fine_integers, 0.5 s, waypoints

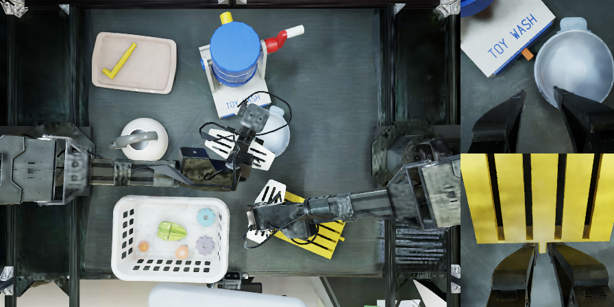R -123 -84 16, -6 -15 -99, -92 39 0, 8. L 62 -25 92, 43 -19 -88, -39 -92 1, 31. Camera 8 16 870, 1 -1 -100, 0 -100 1
-12336,-8447,1614,16596,-25067,1342,803,6171,-2530,9192,28966,-5781,7147,3080

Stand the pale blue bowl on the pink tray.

-12321,-8470,1621,16598,-25070,1339,0,8583,-3409,4249,29040,-5817,7133,3164
